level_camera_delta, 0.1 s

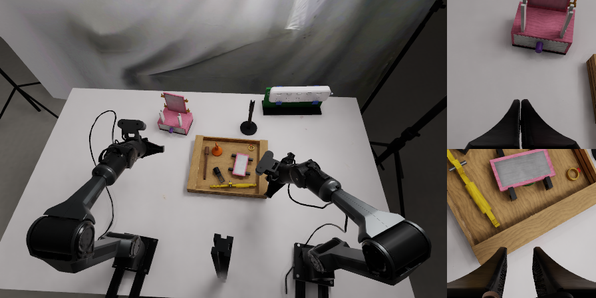R 164 801 366, -24 90 37, 54 -19 82, 22. L -272 753 466, 2 74 67, 100 2 -6, 0. Camera 930, 0 86 51, 100 0 0

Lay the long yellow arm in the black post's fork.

R481509501500487498501 L483489468495495499500
